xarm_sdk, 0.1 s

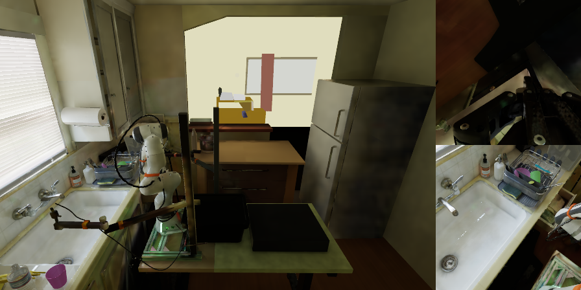R 131 -407 121, 6 -5 -100, 60 80 0, 0. Camera -379 1182 1177, 2 -93 -37, -100 -2 0
arm.set_servo_cartesian([130.6, -406.5, 120.6, -179.7, 4.2, 143.2])
arm.set_gripper_position(0)

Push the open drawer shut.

arm.set_servo_cartesian([119.3, -424.8, 89.7, -183.7, 8.4, 145.6])
